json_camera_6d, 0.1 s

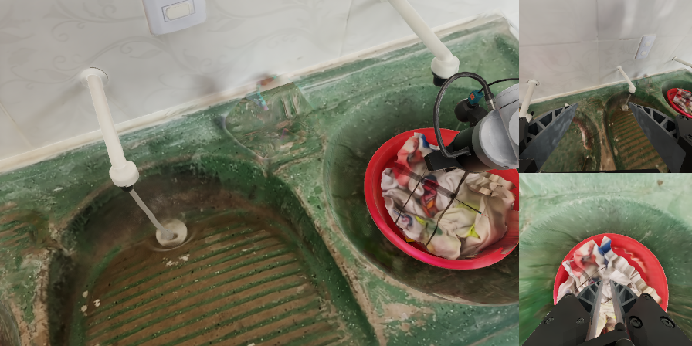R 308 -17 803, -4 17 99, 96 -26 9, 9. L -324 85 407, -6 -41 91, 100 -8 2, 83. Camera 729, 0 -50 -86
{"right": {"position": [0.308, -0.017, 0.803], "rotation": [-0.269, -0.952, 0.148, 0.962, -0.259, 0.087], "gripper": 0.009}, "left": {"position": [-0.324, 0.085, 0.407], "rotation": [-0.067, -0.907, -0.416, 0.996, -0.084, 0.022], "gripper": 0.083}}

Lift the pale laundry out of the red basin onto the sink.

{"right": {"position": [0.308, -0.019, 0.796], "rotation": [-0.271, -0.953, 0.135, 0.961, -0.259, 0.100], "gripper": 0.000}, "left": {"position": [-0.324, 0.085, 0.407], "rotation": [-0.067, -0.907, -0.416, 0.996, -0.084, 0.022], "gripper": 0.083}}
